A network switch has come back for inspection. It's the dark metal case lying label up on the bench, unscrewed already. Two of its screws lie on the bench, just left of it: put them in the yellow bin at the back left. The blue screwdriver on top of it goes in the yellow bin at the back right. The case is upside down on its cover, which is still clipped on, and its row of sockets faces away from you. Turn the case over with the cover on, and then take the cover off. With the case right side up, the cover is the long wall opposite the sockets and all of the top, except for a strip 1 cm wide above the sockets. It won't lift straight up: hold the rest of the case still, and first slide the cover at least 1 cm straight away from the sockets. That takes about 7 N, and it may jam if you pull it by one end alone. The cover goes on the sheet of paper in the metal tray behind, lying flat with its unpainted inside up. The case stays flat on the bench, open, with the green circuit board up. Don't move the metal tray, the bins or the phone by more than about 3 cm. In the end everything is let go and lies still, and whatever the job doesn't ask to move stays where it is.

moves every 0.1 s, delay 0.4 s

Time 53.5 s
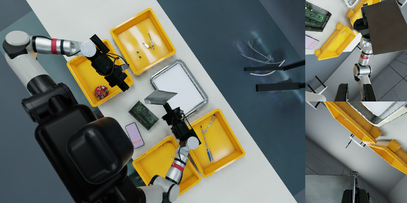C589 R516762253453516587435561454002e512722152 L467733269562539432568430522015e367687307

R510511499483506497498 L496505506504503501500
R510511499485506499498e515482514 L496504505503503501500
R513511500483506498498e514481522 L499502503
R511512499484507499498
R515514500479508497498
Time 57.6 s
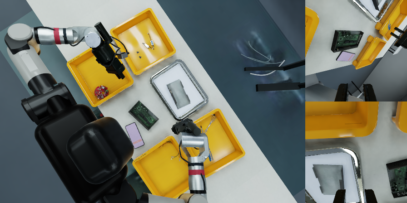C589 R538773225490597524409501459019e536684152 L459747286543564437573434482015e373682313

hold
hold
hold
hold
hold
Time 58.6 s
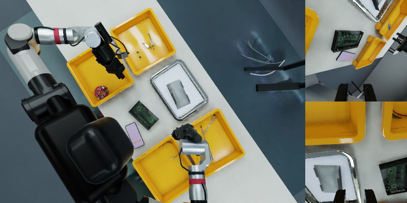C589 R537768218490597524409501459019e536679144 L459747286543564437573434482015e373682313

hold
hold
hold
hold
hold
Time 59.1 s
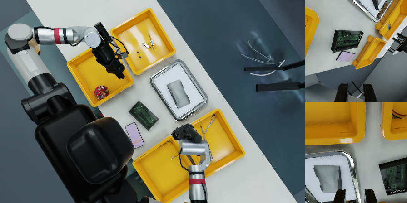C589 R537768218490597524409501459019e536679144 L459747286543564437573434482015e373682313

done
